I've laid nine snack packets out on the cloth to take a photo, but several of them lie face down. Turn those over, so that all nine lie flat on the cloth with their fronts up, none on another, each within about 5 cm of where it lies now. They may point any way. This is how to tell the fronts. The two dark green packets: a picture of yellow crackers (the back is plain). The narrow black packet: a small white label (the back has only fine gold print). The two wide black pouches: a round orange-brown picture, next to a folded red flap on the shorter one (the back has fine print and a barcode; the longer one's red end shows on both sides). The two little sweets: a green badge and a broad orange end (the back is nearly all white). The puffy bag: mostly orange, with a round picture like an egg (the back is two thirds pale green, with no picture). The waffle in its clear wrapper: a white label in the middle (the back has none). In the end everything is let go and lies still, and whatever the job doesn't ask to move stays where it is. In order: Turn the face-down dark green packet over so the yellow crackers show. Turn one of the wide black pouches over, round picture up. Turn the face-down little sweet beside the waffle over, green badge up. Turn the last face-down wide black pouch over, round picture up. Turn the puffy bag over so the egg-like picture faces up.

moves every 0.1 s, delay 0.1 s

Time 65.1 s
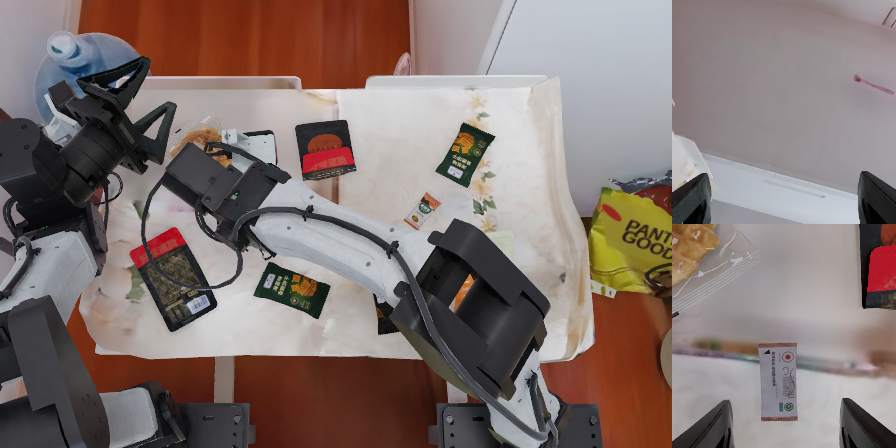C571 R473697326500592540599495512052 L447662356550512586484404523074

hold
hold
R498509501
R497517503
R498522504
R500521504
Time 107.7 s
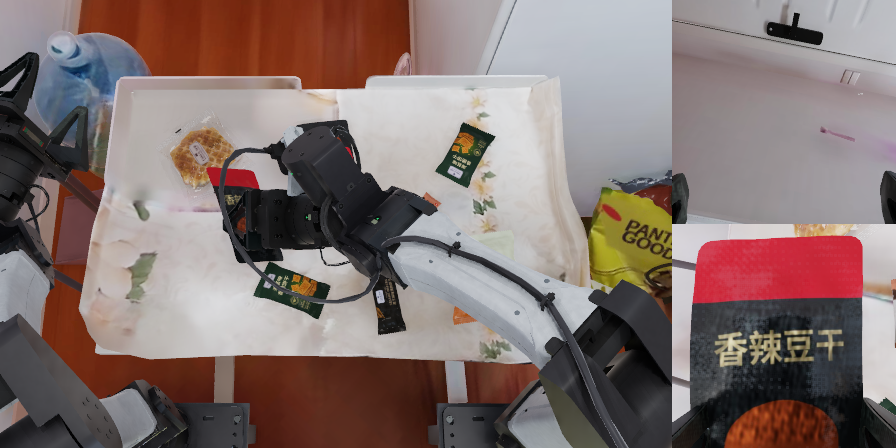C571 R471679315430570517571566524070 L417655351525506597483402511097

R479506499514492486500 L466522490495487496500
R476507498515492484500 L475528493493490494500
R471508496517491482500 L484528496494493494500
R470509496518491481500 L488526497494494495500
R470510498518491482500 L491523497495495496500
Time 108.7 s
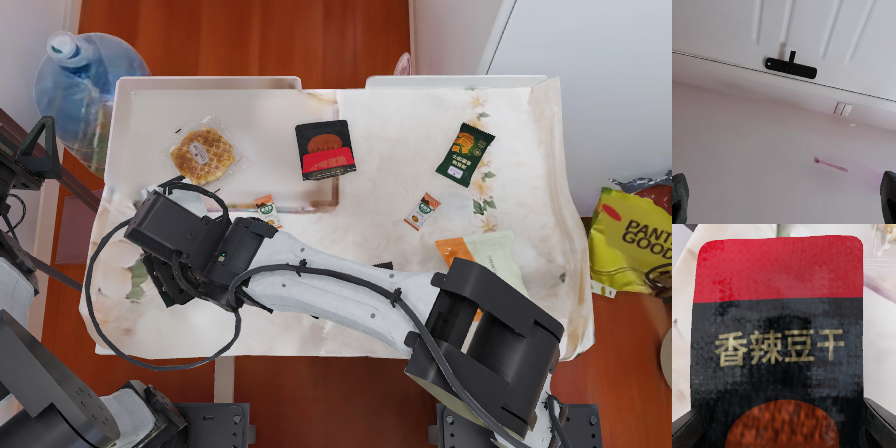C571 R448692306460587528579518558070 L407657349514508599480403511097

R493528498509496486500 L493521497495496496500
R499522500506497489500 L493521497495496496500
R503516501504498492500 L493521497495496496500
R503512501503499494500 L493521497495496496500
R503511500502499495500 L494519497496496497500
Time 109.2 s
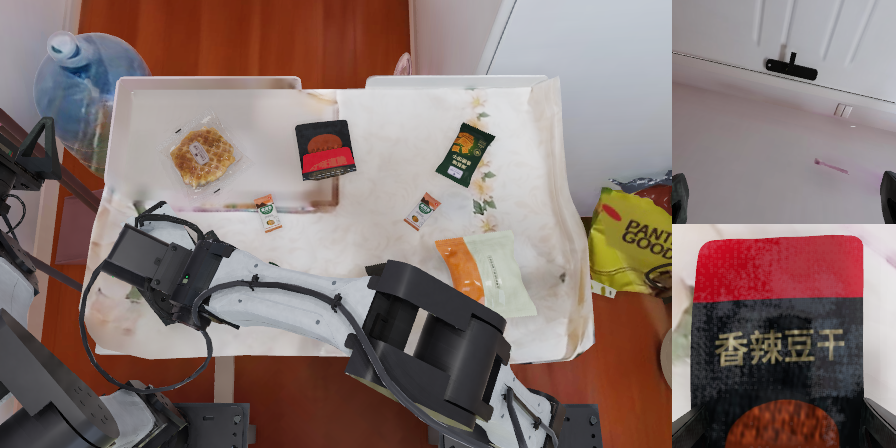C571 R446702304472590532578502563070 L407658349514509599479403512097

R503512499502499495500 L496513498497498498500
R504513498501499495500 L498506499
R505514497501499495500 L499502499
R505515497500499495500 L499502499
R506516496500499495500 L499502499
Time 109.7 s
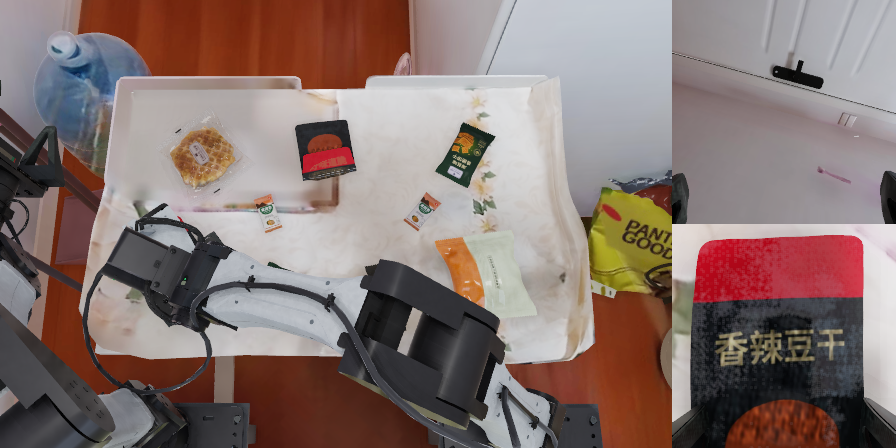C571 R447705304474591533578500563070 L406662348512511599476404514097

R506515496500499495500
R506513497500499495500
R506511497501499496500
R506511497501499496500
R506511497501499496500
R505510497500499496500
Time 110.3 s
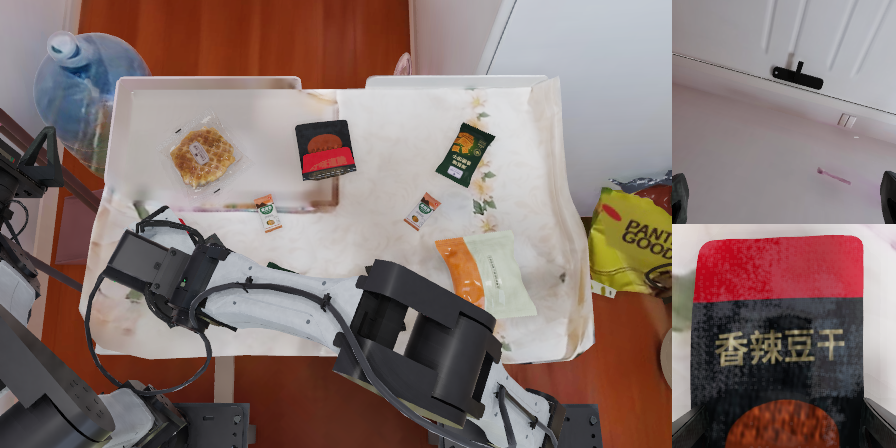C571 R447706304475591533578499563070 L406662348511512599476404514097

R505510497500499496500
R505510497500499496500
R505510497500499496500
R505510497500499496500
R505509497500499497500
R504506498
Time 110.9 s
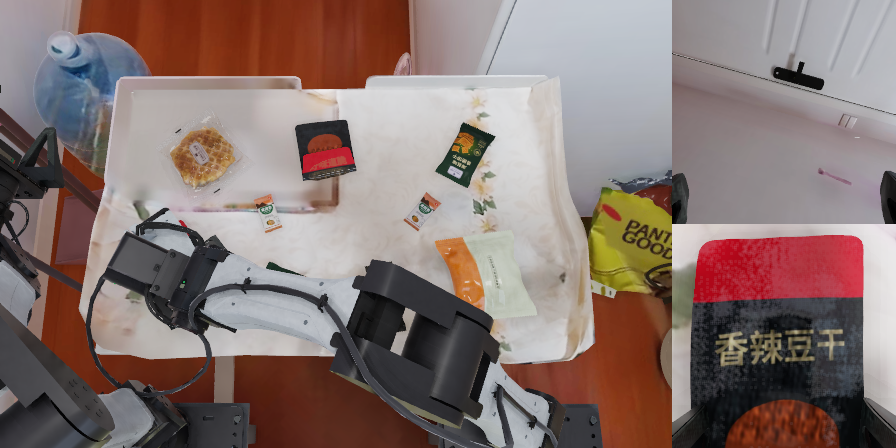C571 R447707303476591533578498563070 L406662348511512599476404514097

R503503499
R502502500
R502502500
R502502500
R502502500
R502502500
R502502500
R502502500
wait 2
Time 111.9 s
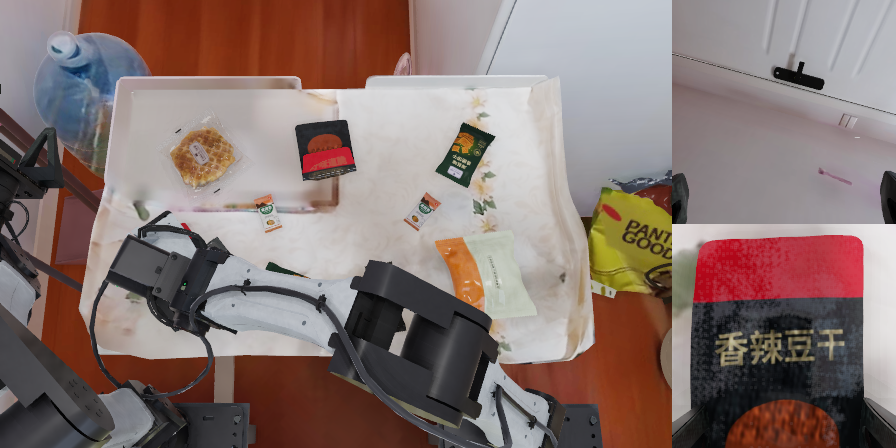C571 R448708303477592533577497564070 L406662348511512599476404514097

hold
hold
R500500500500500500528
R500500500500500500528
R500500500500500500515
hold
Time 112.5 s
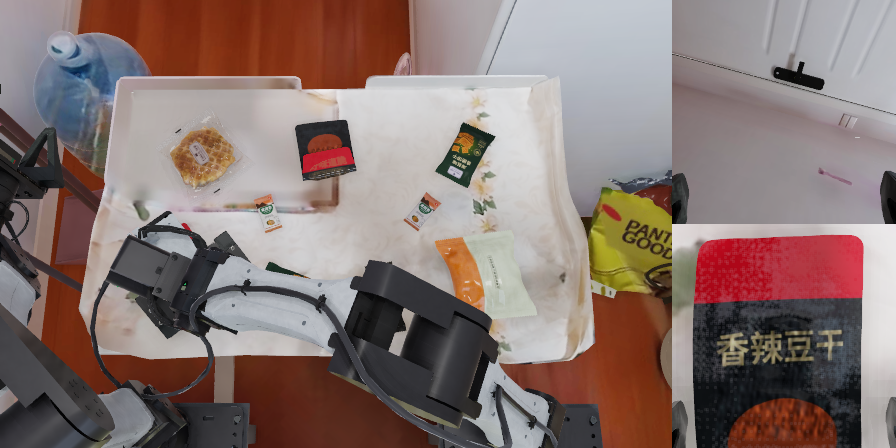C571 R448709303477592533577496564097 L406662348511512599476404514097

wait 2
R498481501502500503500
R496462501503500507500
R508447509503501508500
R519433517503503508500
R526436522503504507500
R530448526502505506500
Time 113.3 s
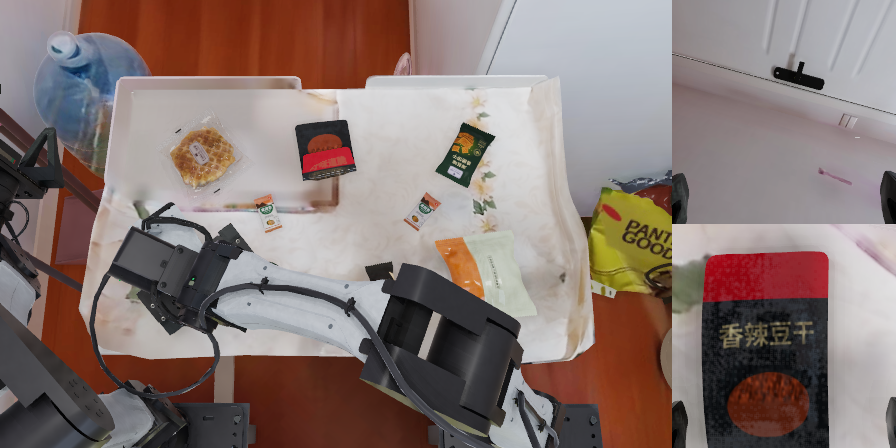C571 R452698304476591534578497563097 L406662348511512599476404514097

R533462523501504504500
R535468518500503503500
R536467516500503504500
R536465515501503505500
R537465514501503505500
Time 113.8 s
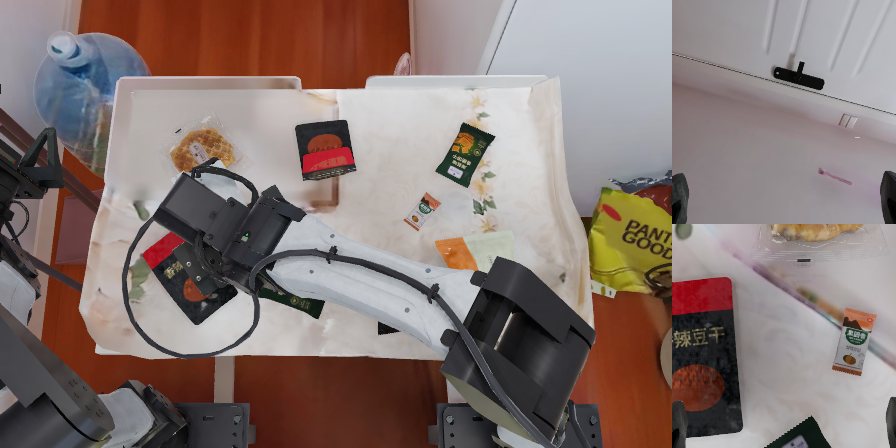C571 R466687313478590537582497557097 L406662348511512599476404514097

R538468512501503504500
R538470510501503504500
R539472508501503504500
R541473506501503504500
R539475505501503504500
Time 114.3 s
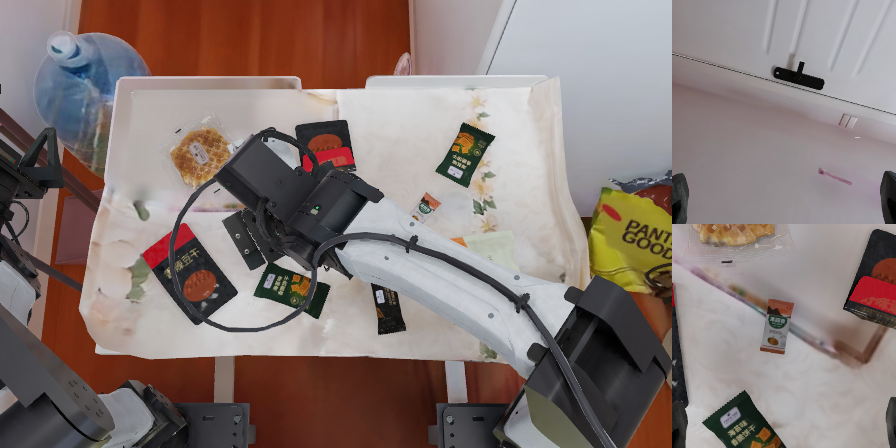C571 R483679319480589540586497551097 L406662348511512599476404514097

R539477502501503504500
R540479500501504504500
R538481499501503504500
R538481497502503504500
R540483495502503504500
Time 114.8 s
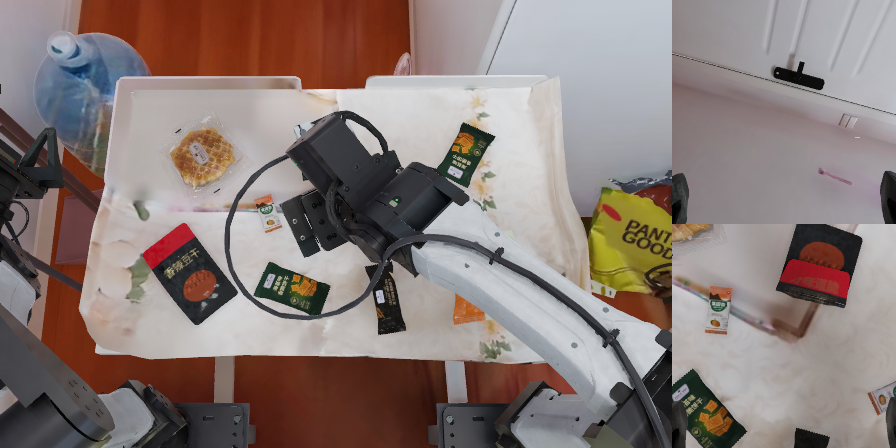C571 R500673320482589542589497545097 L406662348511512599476404514097

R535486494501503504500
R535487492501503504500
R537490490501503503500
R533491490501503503500
R532491489502503503500
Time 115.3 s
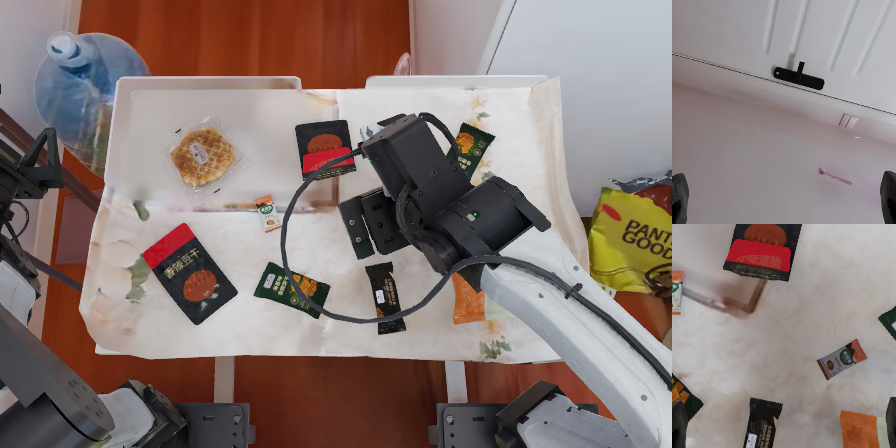C571 R516671318485588545592496538097 L406662348511512599476404514097

R534494486502504503500
R529496487502503503500
R529497486502503503500
R531501483501503502500
R526501484501503502500
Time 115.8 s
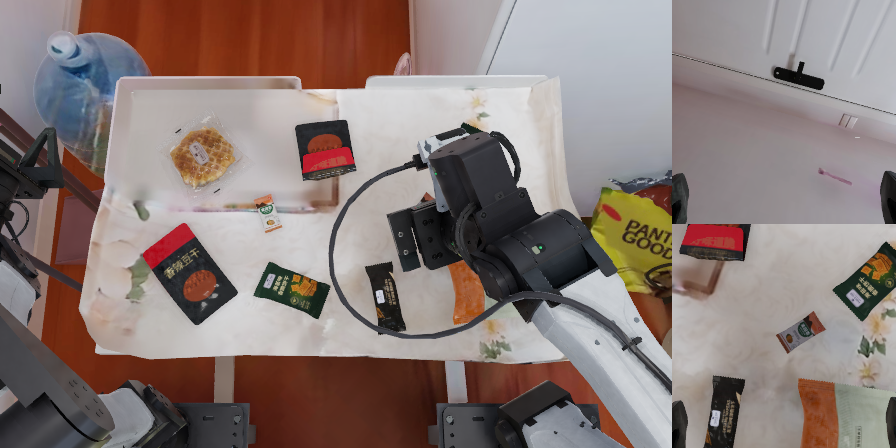C571 R530671314488587547595496531097 L406662348511512599476404514097

R524503484502503502500
R527508482501504502500
R523508483500503502500
R520511483500503502500
R517514484499503502500
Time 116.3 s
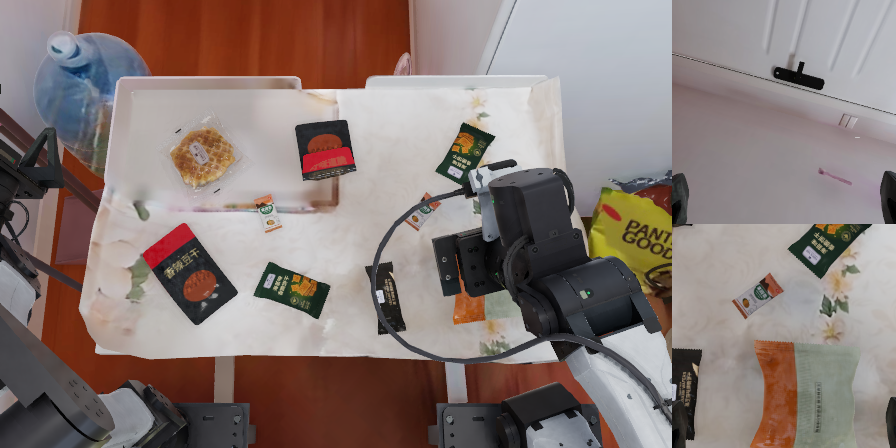C571 R542675307493587548597495524097 L405662348511512599476404514097

R517516484498503502500
R512510488
R506510491498500502500
R502510494498500502500
R501510495497500502500
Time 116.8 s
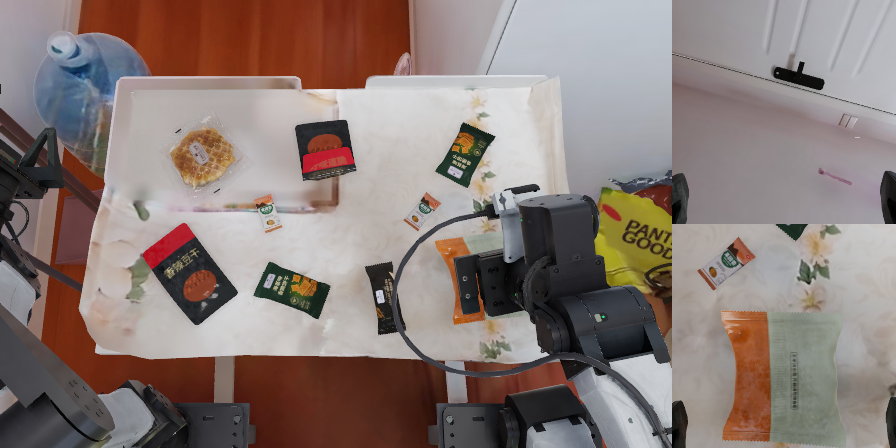C571 R548681303496589546598494520097 L405662348511512599476404514097

R501508496498501502500
R500506498
R500506499499501503500
R501506500499501503500
R500505500498500503500
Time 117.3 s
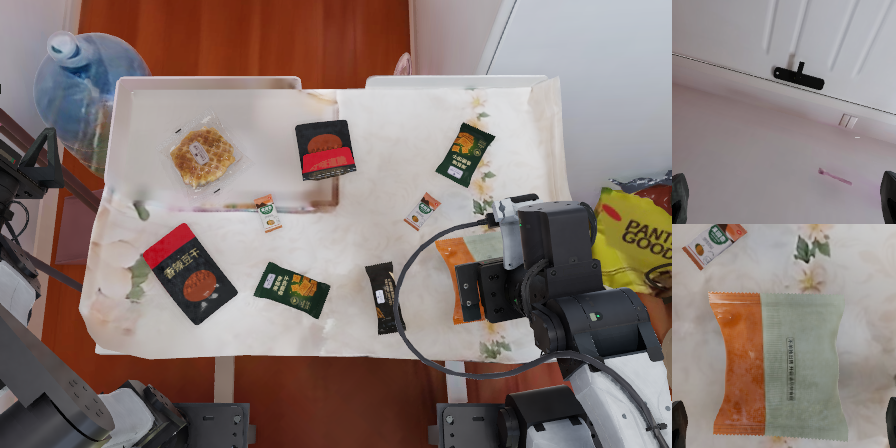C571 R550685301497591542598494519097 L406662348511512599476404514097

R499504500
R497500500
R497498501502500503500
R497497501502500503500
R497497501502500503500
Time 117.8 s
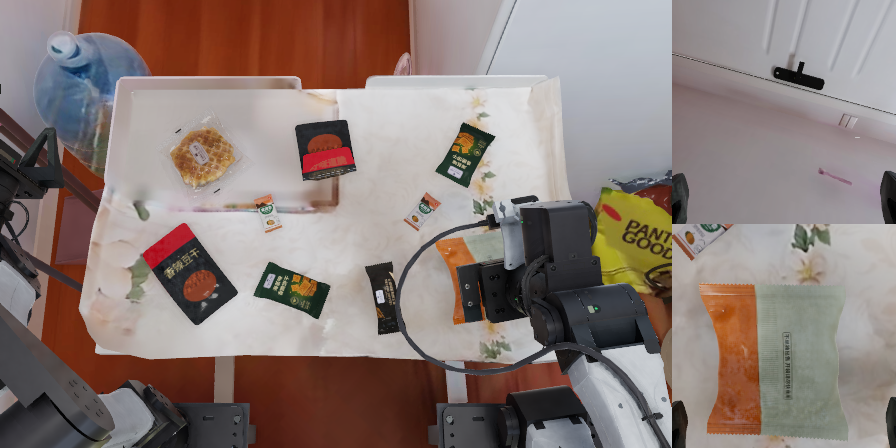C571 R550688301497592539598495519097 L405662348511512599476404514097

R497497501502500503500
R497497501502500503500
R497497501502500503500
R497497501
R498498501
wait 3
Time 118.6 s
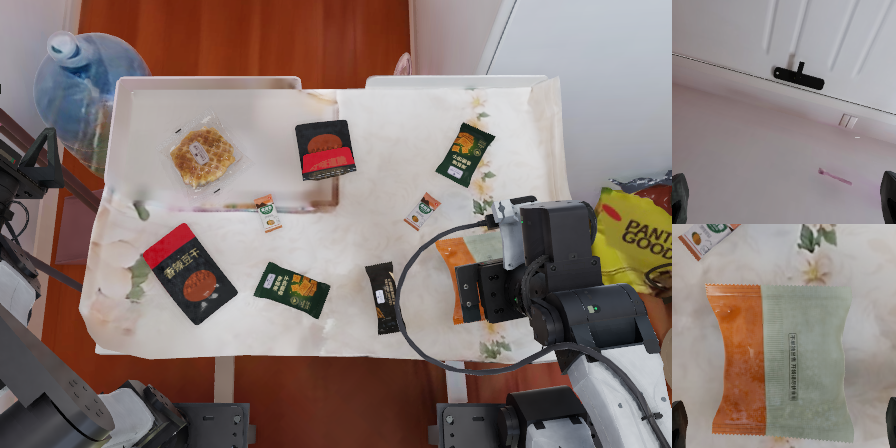C571 R550688301496592539598496519097 L405662348511512599476404514097

R499509505
R498519510
R497528510
R497531509
R498522504497501500500
R498519503
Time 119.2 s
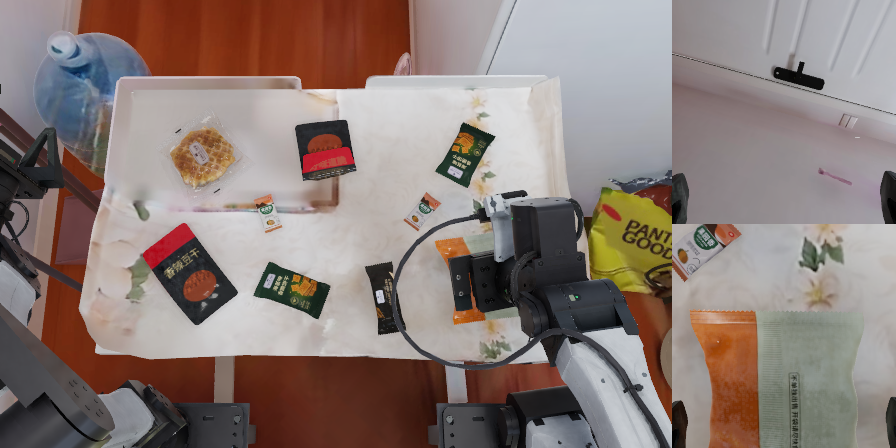C571 R549696306495591542598497519097 L405662348511512599476404514097

R497517505
R498518505
R498516502
R498513502
R498510502
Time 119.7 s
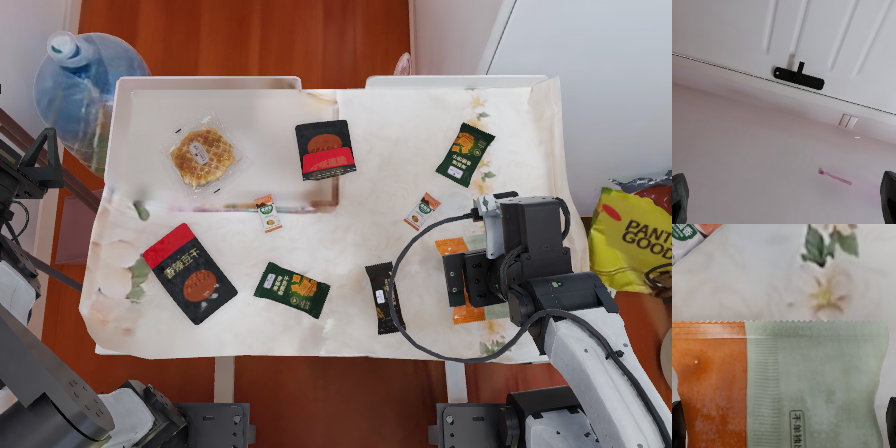C571 R549703308495591541598497518097 L405662348511512599476404514097

R498510501
R498509501
R498509501
R498509501
R498506500
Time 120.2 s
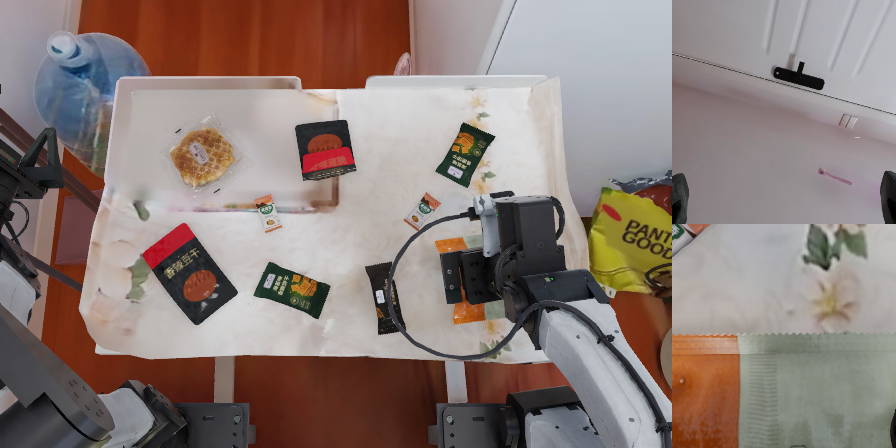C571 R548706310495591541598497518097 L405662348511512599476404514097

R498504499
R498502499
R498502499
R498502499
R498501499
R498501499
R498501499
R498501499
R499501499
R499501499
hold
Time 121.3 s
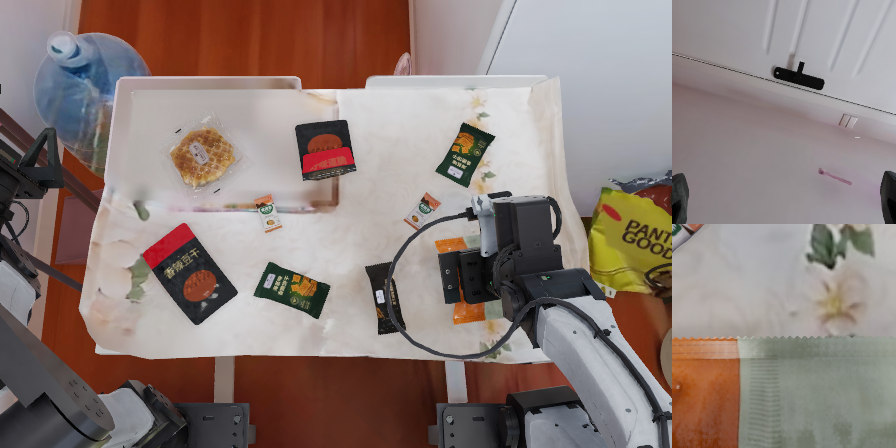C571 R548707310495591540598497518097 L405662348511512599476404514097

hold
R499501499499500499495
R500501499500500499495
R500500500500500499490
R501500500500500499490
R501500500500500499490
R501500500500500499490
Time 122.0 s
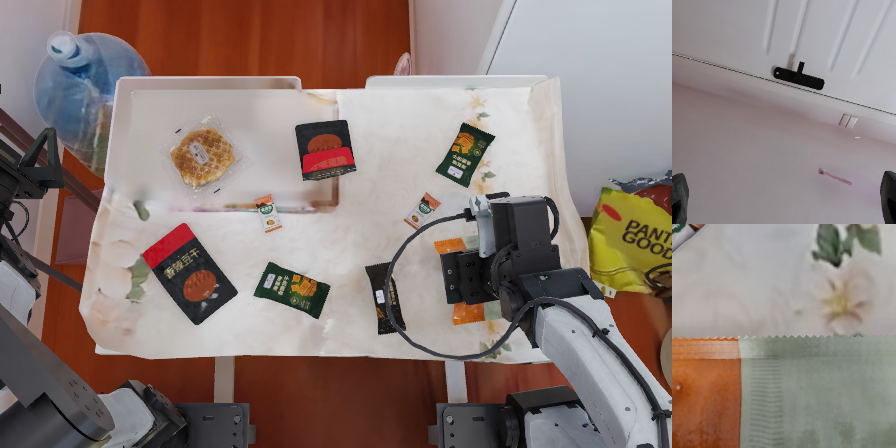C571 R548707310495592540598498518086 L405662348511512599476404514097

R501500500500500499490
R501500500500500499490
R501500500500500499495
R501500500500500500495
R500491502504500500495
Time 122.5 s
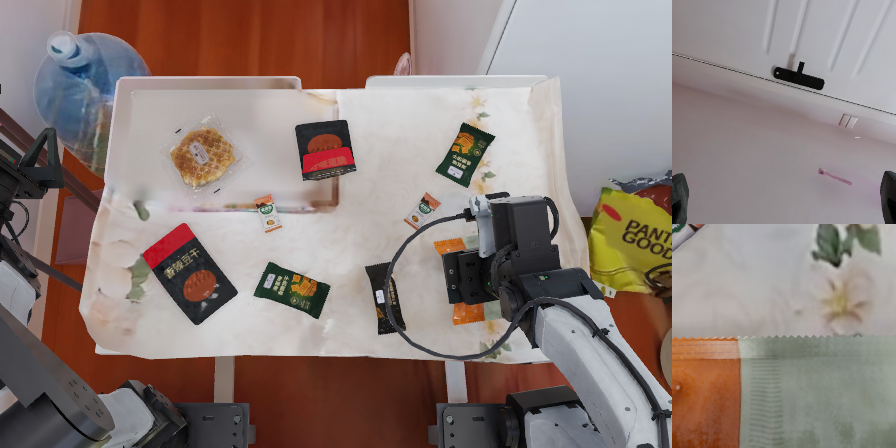C571 R548707310495592540598497519083 L405662348511512599476404514097

R500482503508500501505
R497469510511501504500
R495463515511502506500
R494468515509502506500
R489465524510506512500
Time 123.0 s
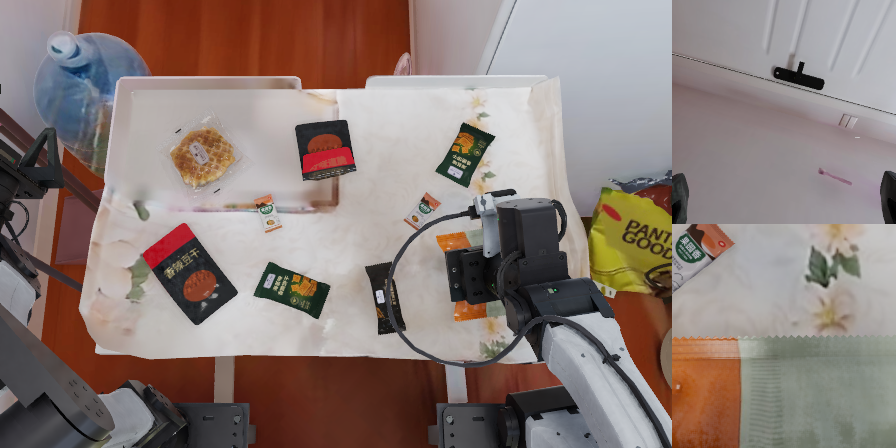C571 R547701311494588547598497517083 L405662348511512599476404514097

R483464527509508518500
R478464531509510523500
R476464532508510526500
R475466530506510528500
R475466530506510529500
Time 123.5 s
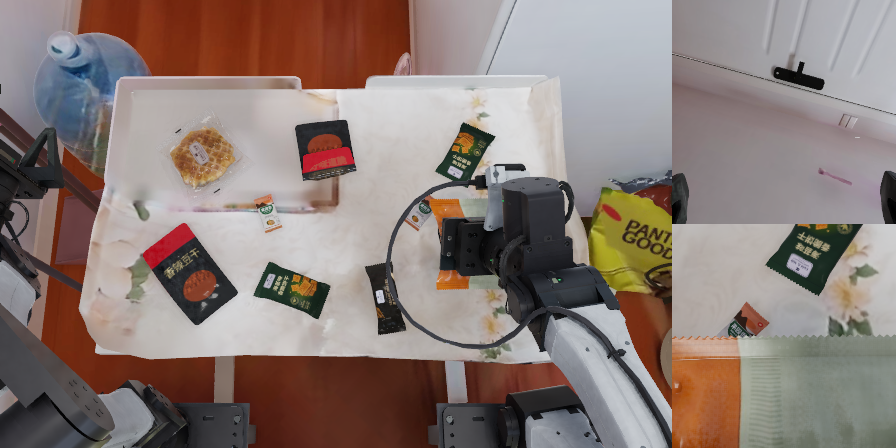C571 R542693319483581556599515508083 L405662348511512599476404514097

R476464530505509530500
R477464529504508530500
R477463528504507530500 L512499505501504500500
R476462527503506530500 L524498510501508500500
R479464523502505528500 L537497513501512500500
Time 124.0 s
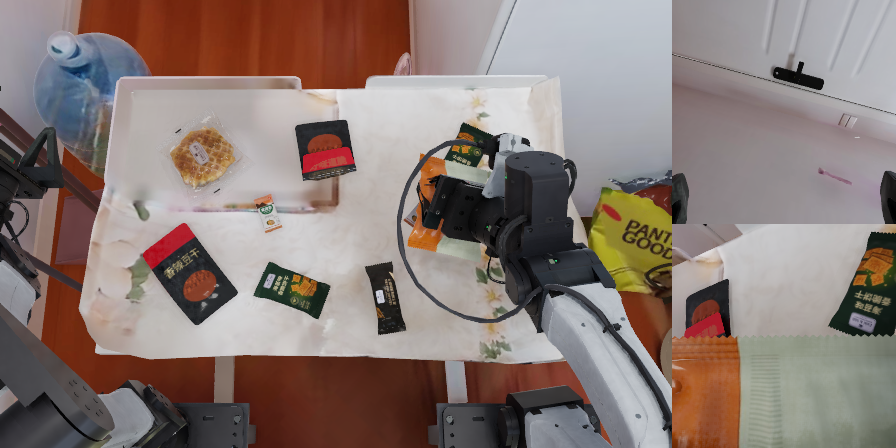C571 R535685329465569563588547498083 L406662348512511599477404514097

R482465521501503526500 L545496515501515500500
R484467519501502524500 L546494514501516501500
R484467518501501523500 L547492512502516501500
R484467517501501522500 L549490510503517501500
R485467517501500521500 L549487509503517502500
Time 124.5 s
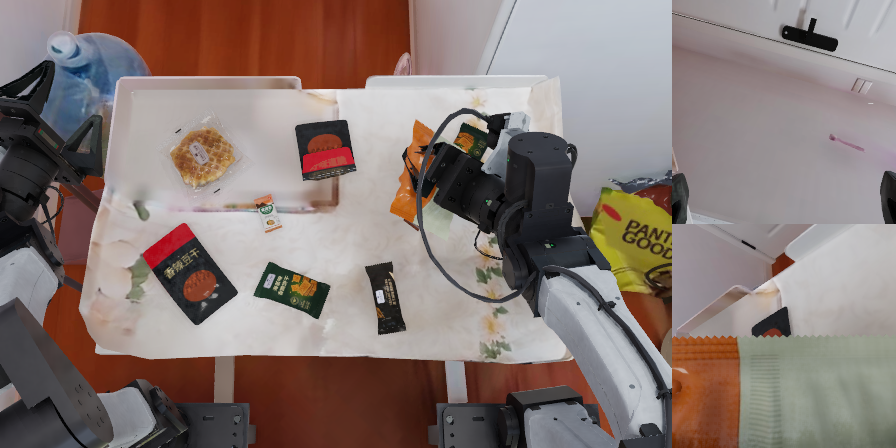C571 R529678335450557565572570494083 L423662353529511595479404518097

R486467516500500521500 L549485507504517502500
R486467515500499521500 L549482505505517503500
R486467514500498521500 L549480504506517503500
R486468513499497521500 L549477502507516503500
R486468512498496521500 L549475500507516503500
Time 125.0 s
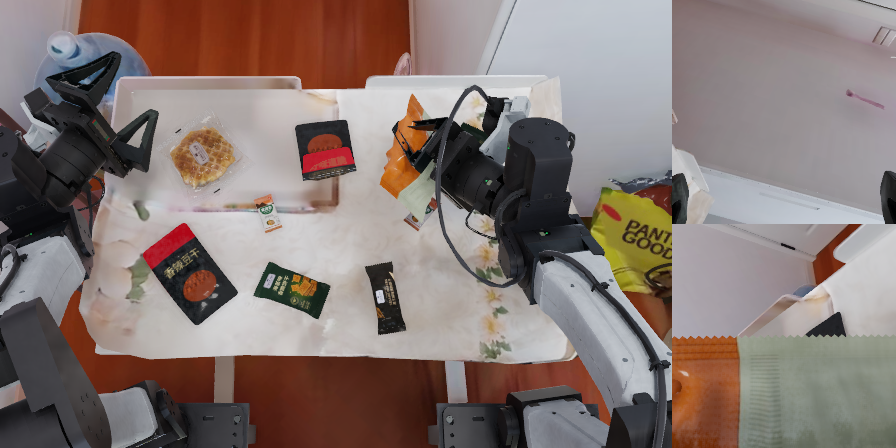C571 R524672340439545565553584492083 L441662355547511588483404522097

R486469511498496520500 L549474498508516503500
R487469510497496520500 L549472496509516503500
R486471508496495519500 L549472494509516503500
R486472507496494519500 L548472492509516502500
R485473506496493519500 L548473490509516502500
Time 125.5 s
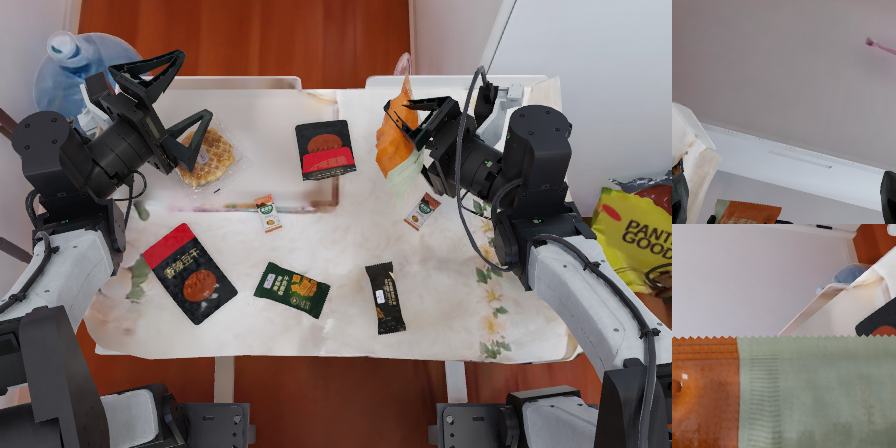C571 R520666343428532562532594489083 L460660353562510578487403523097

R483475504495492519500 L548475488508516502500
R484477502494491517500 L546475488508515501500
R481482499492491516500 L545479486507514501500
R479485497492490515500 L543483486506513501500
R480488496492491514500 L539486486505512500500
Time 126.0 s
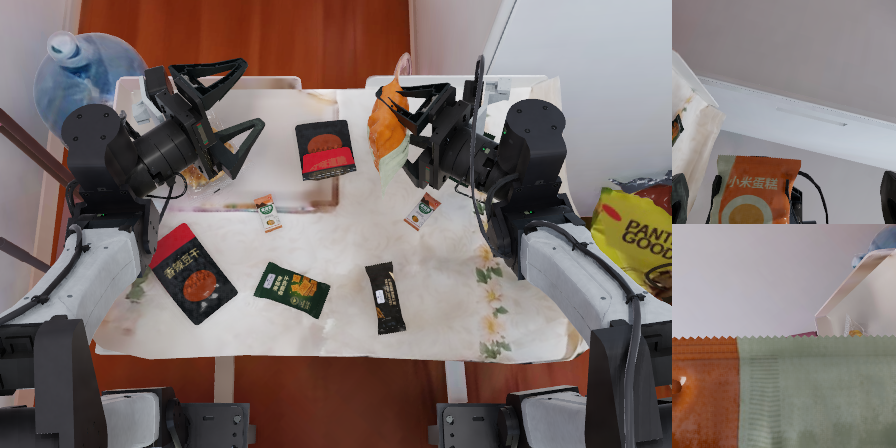C571 R515663344419521555513598482083 L478659349575509565492403523097

R485490497494493510500 L528486490505508500500
R489493497495494507500 L521492493503506500500
R491496496497495504500 L517497494501504500500
R492497497498496503500 L516500494500503500500
R492497497499497503500 L514503495499502500500
